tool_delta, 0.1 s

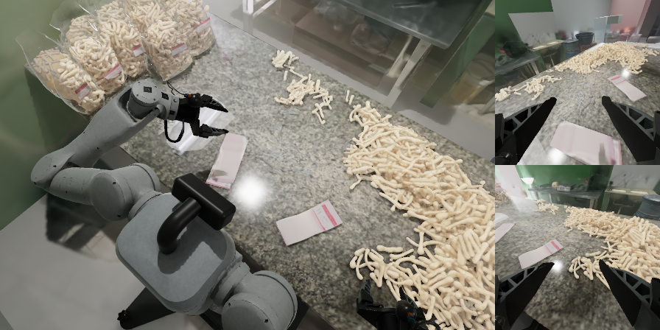R 336 803 90, 24 59 77, 95 1 -30, 82. L -83 766 590, 88 48 8, 5 8 -100, 82. Camera 1025, -1 88 48, 100 1 0

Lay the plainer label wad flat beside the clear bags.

L486540546487483505500
